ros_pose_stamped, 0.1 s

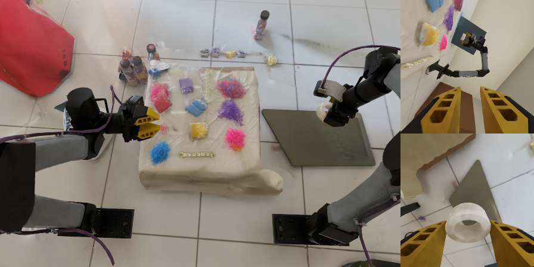R 360 -399 275, 3 18 -98, 90 -43 -5, 63. L 266 136 377, 7 -100 -5, 49 -1 87, 28. Camera 47 6 962, 31 1 -95, 3 -100 0
right_pose: {position: {x: 0.3604, y: -0.3987, z: 0.2748}, orientation: {x: -0.843, y: -0.531, z: -0.060, w: 0.068}}
right_gripper: {position: 0.0633}
left_pose: {position: {x: 0.2660, y: 0.1356, z: 0.3769}, orientation: {x: 0.693, y: 0.208, z: -0.150, w: 0.673}}
left_gripper: {position: 0.0276}

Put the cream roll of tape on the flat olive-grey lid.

right_pose: {position: {x: 0.3584, y: -0.4160, z: 0.2383}, orientation: {x: -0.848, y: -0.526, z: -0.028, w: 0.058}}
right_gripper: {position: 0.0222}
left_gripper: {position: 0.0283}
